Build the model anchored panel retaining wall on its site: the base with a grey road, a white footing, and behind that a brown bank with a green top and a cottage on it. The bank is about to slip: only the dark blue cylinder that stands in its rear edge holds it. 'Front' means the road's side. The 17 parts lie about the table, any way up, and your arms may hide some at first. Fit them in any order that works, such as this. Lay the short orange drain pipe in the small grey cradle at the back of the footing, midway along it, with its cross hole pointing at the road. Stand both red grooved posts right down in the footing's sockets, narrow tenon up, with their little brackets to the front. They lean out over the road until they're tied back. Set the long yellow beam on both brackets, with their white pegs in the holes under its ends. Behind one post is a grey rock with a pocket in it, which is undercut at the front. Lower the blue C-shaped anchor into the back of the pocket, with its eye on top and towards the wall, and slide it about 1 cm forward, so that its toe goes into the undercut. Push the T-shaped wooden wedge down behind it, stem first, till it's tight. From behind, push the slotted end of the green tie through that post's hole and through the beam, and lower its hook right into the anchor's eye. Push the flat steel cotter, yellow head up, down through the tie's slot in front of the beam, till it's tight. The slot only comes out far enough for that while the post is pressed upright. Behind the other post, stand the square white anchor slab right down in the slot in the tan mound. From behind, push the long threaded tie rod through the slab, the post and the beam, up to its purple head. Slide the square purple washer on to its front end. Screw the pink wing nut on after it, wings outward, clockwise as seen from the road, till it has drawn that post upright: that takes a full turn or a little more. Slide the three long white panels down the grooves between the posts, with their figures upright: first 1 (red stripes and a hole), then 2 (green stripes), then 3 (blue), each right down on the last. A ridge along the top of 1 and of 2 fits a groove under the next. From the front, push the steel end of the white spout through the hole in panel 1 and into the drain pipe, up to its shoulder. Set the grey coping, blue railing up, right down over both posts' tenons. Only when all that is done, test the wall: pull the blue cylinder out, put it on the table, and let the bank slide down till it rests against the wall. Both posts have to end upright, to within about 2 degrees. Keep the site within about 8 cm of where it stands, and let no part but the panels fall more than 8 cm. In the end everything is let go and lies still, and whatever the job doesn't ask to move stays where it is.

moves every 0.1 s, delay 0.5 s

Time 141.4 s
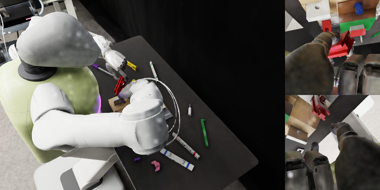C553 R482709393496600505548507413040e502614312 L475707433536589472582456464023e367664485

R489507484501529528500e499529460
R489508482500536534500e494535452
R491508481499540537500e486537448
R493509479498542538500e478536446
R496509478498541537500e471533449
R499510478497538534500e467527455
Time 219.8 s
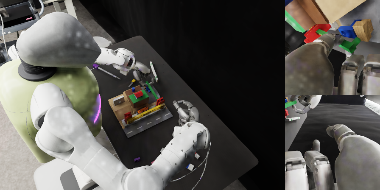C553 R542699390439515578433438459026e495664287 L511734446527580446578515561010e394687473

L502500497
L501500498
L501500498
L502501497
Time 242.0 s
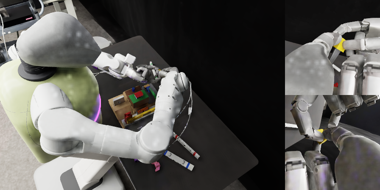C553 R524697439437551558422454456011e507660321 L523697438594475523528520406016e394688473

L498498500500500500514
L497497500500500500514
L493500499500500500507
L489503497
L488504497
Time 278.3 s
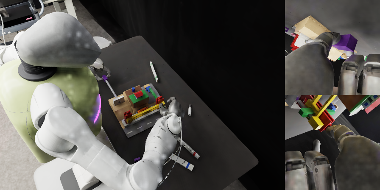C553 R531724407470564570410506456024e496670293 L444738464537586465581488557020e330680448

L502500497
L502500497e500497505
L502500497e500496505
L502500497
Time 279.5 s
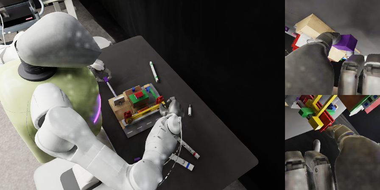C553 R531724407470564570410506456024e496670293 L446738460537586465581488557020e331680449

L502500497e500496505
L502500497
L502499497
L502499497
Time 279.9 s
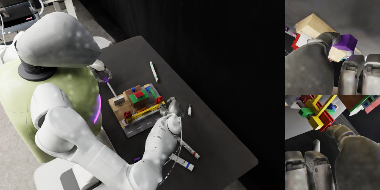C553 R531724407470564570410506456024e496670293 L447738459538586465581487557020e331680449

L501500497
L502500497
L502500497
L502500497
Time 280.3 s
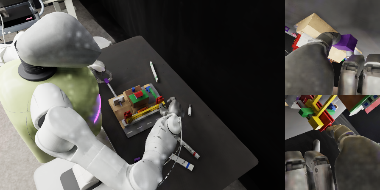C553 R531724407470564570410506456024e496670293 L447738458537586465581488557020e331680450

L502500497
L502500497e501497505
L502500497e501496505
L502499497
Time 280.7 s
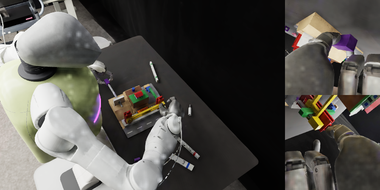C553 R531724407470564570410506456024e496670293 L448738456538586465581487557020e332680450

L502499497
L501500497
L502500497
L502500497
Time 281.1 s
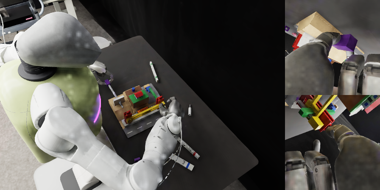C553 R531724407470564570410506456024e496670293 L449738455537586465581488557020e332680451

L502500497
L502500497
L502499497e501497505
L502499497e501497505
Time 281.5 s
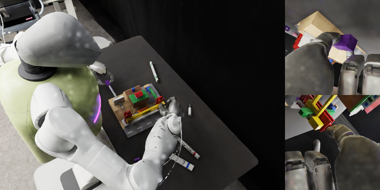C553 R531724407470564570410506456024e496670293 L450738453537586465581487557020e332680451

L502500497
L502500498
L502500498
L502500497
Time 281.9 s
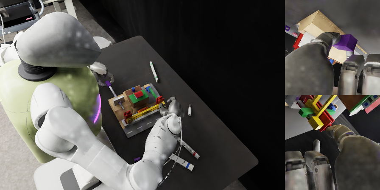C553 R531724407470564570410506456024e496670293 L450738452537586465581488557020e333680451

L502499497
L502499497
L501500497
L501500497e501497505
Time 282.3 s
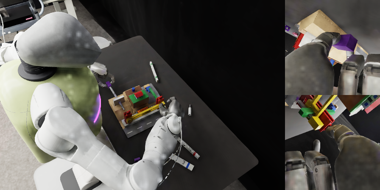C553 R531724407470564570410506456024e496670293 L451738451537586465581487557020e333680452

L502500497e502497506
L503500497
L502499497
L502499497
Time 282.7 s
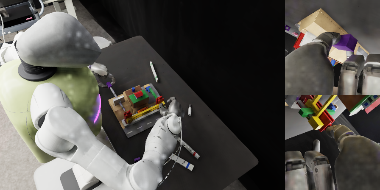C553 R531724407470564570410506456024e496670293 L452738450538586465581487557020e333681452

L502500497
L502500497
L501500497
L502500497e502498505
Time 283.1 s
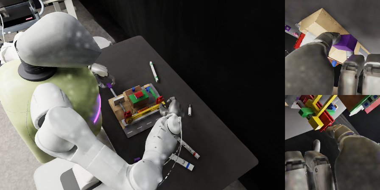C553 R531724407470564570410506456024e496670293 L453738448537586465581488557020e334680453

L502500497e502497506
L502499497
L502499497
L502500498
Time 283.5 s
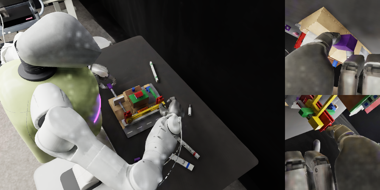C553 R531724407470564570410506456024e496670293 L453738447538586465581487557020e334681453

L502500497
L502500497
L502500497
L501500497e502498505
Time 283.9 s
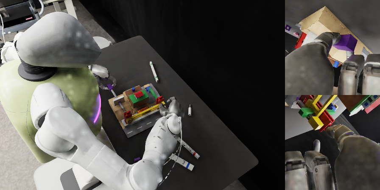C553 R531724407470564570410506456024e496670293 L454738445537586465581488557020e335681454

L501500497e502497506
L502499497
L502499497
L502500498
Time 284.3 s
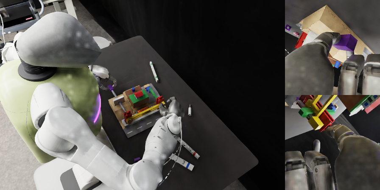C553 R531724407470564570410506456024e496670293 L455738444538586465581487557020e336681454

L502500497
L502500497
L502500497
L502500497e503498505
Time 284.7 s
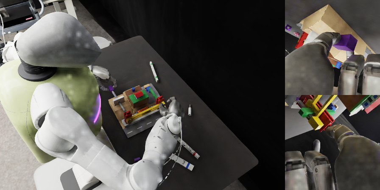C553 R531724407470564570410506456024e496670293 L455738443538586465581487557020e336681455

L502499497e503497506
L502499498
L502500497
L502500497
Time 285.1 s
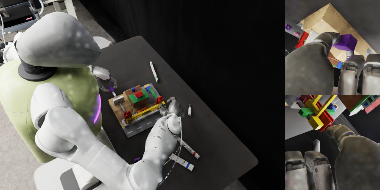C553 R531724407470564570410506456024e496670293 L456738441537586465581487557020e337682455

L502500497
L502500497
L501499498
L501499498e503498506
